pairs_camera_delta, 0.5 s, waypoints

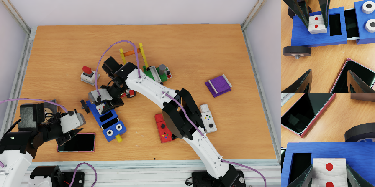R -163 63 846, -61 66 44, -53 -75 39, 36. L -237 117 761, 49 -6 87, 47 86 -20, 43. Camera 863, 1 -40 -92

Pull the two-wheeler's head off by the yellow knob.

R: position x=-11 y=-13 z=+14 rotation rx=+3.8 ry=+1.8 rz=+3.5 grip=-15 | L: position x=+53 y=+35 z=-11 rotation rx=+0.0 ry=-7.8 rz=+23.7 grip=-1
